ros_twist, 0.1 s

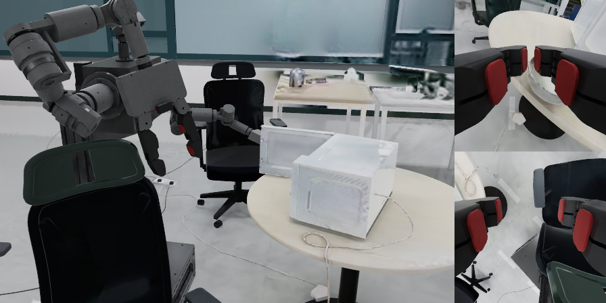R 415 -417 384, 28 2 -96, -66 -72 -21, 106. L 747 598 45, 92 -18 -34, -12 -97 19, 32. Base. Camera 797 -1548 847, -19 92 -34, 98 20 0

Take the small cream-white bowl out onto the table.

right_twist: {linear: {x: 0.000, y: 0.000, z: 0.000}, angular: {x: 0.00, y: 0.00, z: 0.00}}
right_gripper: {position: 0.106}
left_twist: {linear: {x: -0.009, y: 0.021, z: 0.140}, angular: {x: 0.03, y: 0.00, z: 0.02}}
left_gripper: {position: 0.080}
cmd_vel: {linear: {x: 0.000, y: 0.000}, angular: {z: 0.00}}
